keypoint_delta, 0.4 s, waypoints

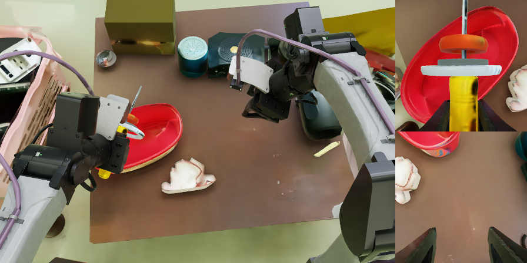R 111 685 365, -48 87 12, 26 1 97, 45. L -157 699 285, 19 84 50, 95 -3 -32, 22. Camera 852, 0 92 40, 100 -1 0

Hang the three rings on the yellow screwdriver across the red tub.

R503496496500500495502500504 L502499507476497514517495499
